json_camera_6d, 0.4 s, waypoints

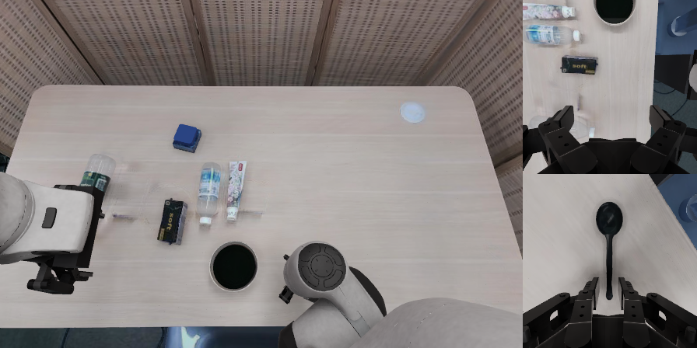R 88 256 742, 0 37 93, -62 73 -29, 24. L -272 112 479, 1 36 93, -1 93 -36, 85. Camera 808, 0 -37 -93
{"right": {"position": [0.088, 0.256, 0.742], "rotation": [0.783, 0.578, -0.231, -0.622, 0.726, -0.292], "gripper": 0.024}, "left": {"position": [-0.272, 0.112, 0.479], "rotation": [1.000, 0.006, -0.013, -0.010, 0.931, -0.364], "gripper": 0.085}}

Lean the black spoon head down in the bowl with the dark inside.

{"right": {"position": [0.086, 0.257, 0.746], "rotation": [0.779, 0.583, -0.230, -0.627, 0.721, -0.294], "gripper": 0.024}, "left": {"position": [-0.272, 0.112, 0.479], "rotation": [1.000, 0.006, -0.013, -0.010, 0.931, -0.364], "gripper": 0.085}}
